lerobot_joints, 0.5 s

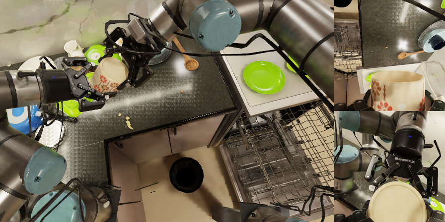R joints 109 -83 94 -85 -33 47, 350 195 366, -41 75 -52, 69 63 37, 79. L joints 70 -130 143 -153 -113 35, 350 209 338, 53 -61 -59, 83 50 24, 80. Camera 77 -10 771, 41 10 -91, 11 -99 -6
{"right_j1.pos": 109.1, "right_j2.pos": -83.2, "right_j3.pos": 93.9, "right_j4.pos": -85.2, "right_j5.pos": -32.6, "right_j6.pos": 46.7, "right_grip.pos": 91, "left_j1.pos": 70.2, "left_j2.pos": -129.9, "left_j3.pos": 142.7, "left_j4.pos": -152.5, "left_j5.pos": -113.0, "left_j6.pos": 35.4, "left_grip.pos": 91}

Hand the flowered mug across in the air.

{"right_j1.pos": 108.2, "right_j2.pos": -83.6, "right_j3.pos": 92.7, "right_j4.pos": -82.3, "right_j5.pos": -32.8, "right_j6.pos": 44.9, "right_grip.pos": 100, "left_j1.pos": 69.7, "left_j2.pos": -130.2, "left_j3.pos": 142.8, "left_j4.pos": -152.5, "left_j5.pos": -112.7, "left_j6.pos": 35.1, "left_grip.pos": 45}
